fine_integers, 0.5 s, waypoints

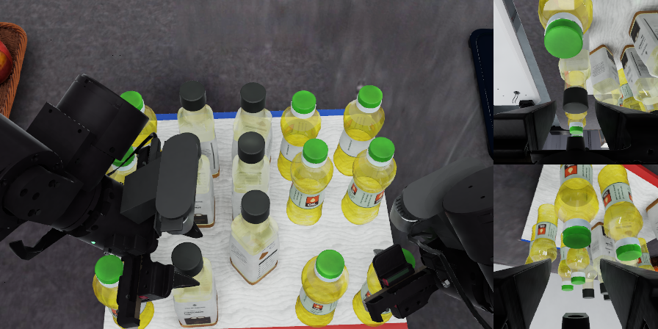R 223 -151 224, 53 30 -79, -49 87 0, 50. L 214 59 211, 0 -55 -83, 100 -1 1, 49. Camera -2 2 760, 51 0 -86, 1 -100 0
22251,-15099,22392,-6347,24191,2208,5029,21403,5901,21092,19002,18734,-5670,4928

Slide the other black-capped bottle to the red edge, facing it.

22256,-15094,22388,-6348,24191,2223,5010,24003,3063,23948,21429,17607,-5505,4958
